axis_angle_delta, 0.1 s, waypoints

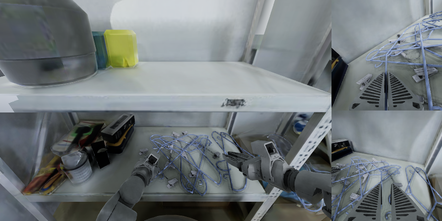R 455 -258 140, 81 29 -52, 34 -94 0, 24. L 540 82 33, 87 -17 -46, -39 -83 -41, 6. Base. Camera 34 23 617, 87 0 -50, 0 -100 0

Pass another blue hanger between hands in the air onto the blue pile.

right position: 0.0 0.0 -0.1; gripper: 2.6
left position: -0.1 -0.1 0.1; rotation: -0.80 0.50 -0.33 0.9; gripper: 0.0
base: -0.1 -0.1 0.0
